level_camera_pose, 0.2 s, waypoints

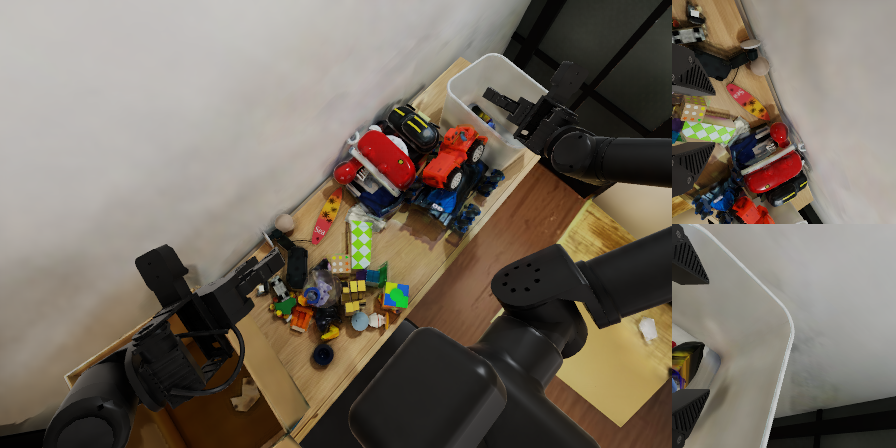R 423 791 652, -8 58 81, 91 37 -18, 95. L -122 641 182, 29 71 64, 84 -51 19, 44. Camera 966, 0 93 36, 100 0 0
R606698413492558581591537482095 L469660296529571564584449519044

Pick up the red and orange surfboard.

R604688411492557582591537482095 L468658295528570565585451517045
